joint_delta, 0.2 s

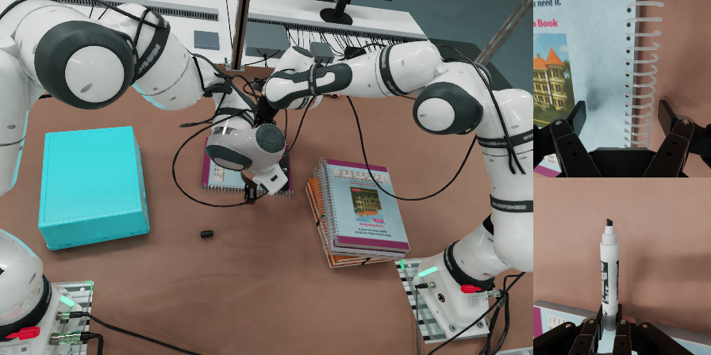R joints 38 49 1 -85 23 143 27, 558 -14 28, -1 31 -95, -11 -95 -31, 16. L joints -33 35 -25 -117 59 148 -9, 341 15 16, 29 -3 -96, -95 10 -30, 78. Camera -251 201 865, 58 -23 -78, -14 -97 18

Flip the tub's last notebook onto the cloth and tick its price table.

R498503501504501497499484 L501494499496500499500499
